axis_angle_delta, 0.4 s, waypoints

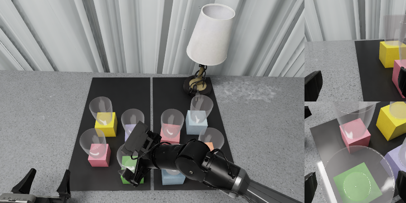R 217 66 148, 29 65 -71, 91 -42 -1, 100. L 178 315 102, 100 -3 -3, -3 -100 -1, 100. Camera -22 4 699, 63 1 -77, 1 -100 0

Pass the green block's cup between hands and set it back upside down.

right position: 0.1 0.1 -0.4; rotation: -0.95 0.24 -0.19 0.4
